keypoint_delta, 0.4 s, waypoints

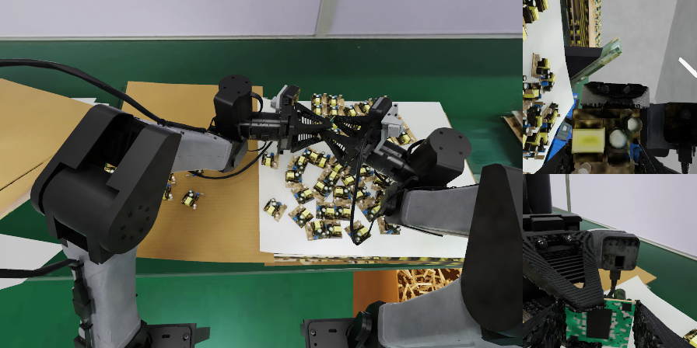R 141 391 328, -79 0 62, 62 -1 79, 44. L 127 399 326, 100 0 -7, 0 -100 3, 34. Camera 523, 1 87 49, 100 -1 0

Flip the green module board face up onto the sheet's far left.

R537493482522527536530539515 L474485524500573538494504545
